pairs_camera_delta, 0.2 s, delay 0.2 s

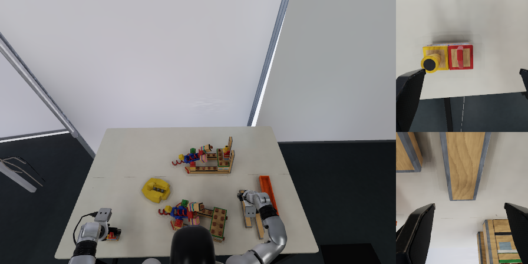R 241 330 1003, -3 23 97, -100 2 -4, 56. L -379 429 831, 1 45 89, 100 6 -4, 81. Camera 1015, 0 -67 -74

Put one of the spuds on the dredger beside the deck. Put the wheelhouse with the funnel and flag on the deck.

R: position x=+0 y=+0 z=+0 rotation rx=+0.0 ry=+0.1 rz=+0.0 grip=+1 | L: position x=-25 y=+38 z=+22 rotation rx=-2.1 ry=-2.0 rz=-2.5 grip=+1
